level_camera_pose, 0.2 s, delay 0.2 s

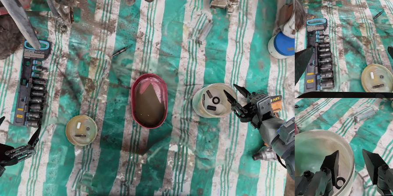R 274 736 95, -40 60 69, 87 0 50, 37. L -327 638 -6, 22 60 77, 97 -3 -25, 101. Camera 856, 1 100 9, 100 -1 0
R569684274460560569587500550037 L418659248522560577597497475101

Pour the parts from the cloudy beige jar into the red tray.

R569685274460560569586500551000
